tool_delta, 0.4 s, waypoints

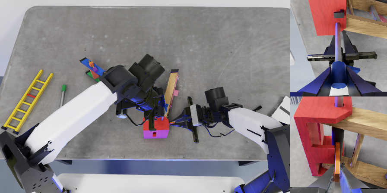R 102 781 244, -86 51 -5, -6 -1 100, 5. L 56 630 240, 49 87 0, 1 0 100, 17. Camera 839, 0 91 41, 100 0 0

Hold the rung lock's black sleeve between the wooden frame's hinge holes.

R500500501500500499513 L500500499500500499483
